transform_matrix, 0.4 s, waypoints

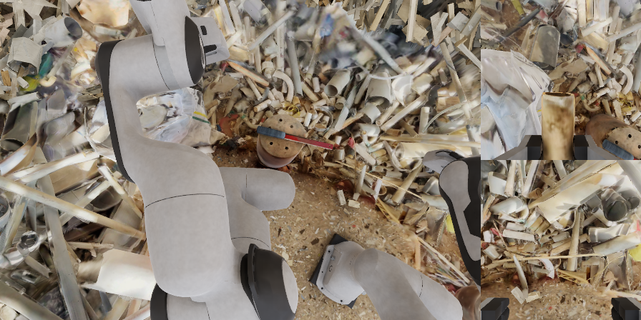R 325 -228 316, 0 -1 -100, 1 -100 1, 78. L 183 508 417, 7 -2 -100, 73 -68 7, 22. Camera -45 218 1037, 15 9 -98, 53 -85 0
right matrix: 1.000 0.007 -0.002 0.325 0.007 -1.000 -0.014 -0.228 -0.002 0.014 -1.000 0.316; gripper: 0.078
left matrix: 0.677 0.732 0.075 0.183 0.735 -0.677 -0.022 0.508 0.035 0.070 -0.997 0.417; gripper: 0.022

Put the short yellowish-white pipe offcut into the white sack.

left matrix: 0.530 0.842 0.105 0.037 0.845 -0.534 0.013 0.585 0.067 0.082 -0.994 0.410; gripper: 0.016
